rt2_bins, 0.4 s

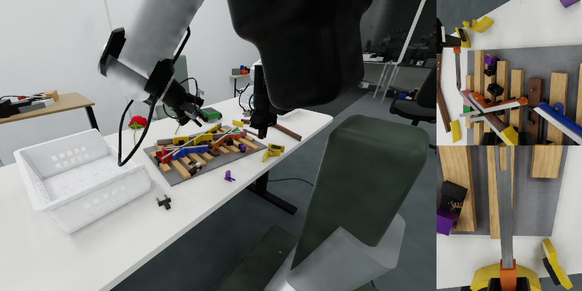R 113 -154 80, -3 0 -100, -11 -99 0, 12. L 262 52 162, -37 -55 -75, 9 78 -62, 19. Camera -295 509 447, 62 -62 -48, -70 -71 0

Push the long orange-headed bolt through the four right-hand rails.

0 132 138 122 127 129 122 255 130 121 125 130 153 160 200
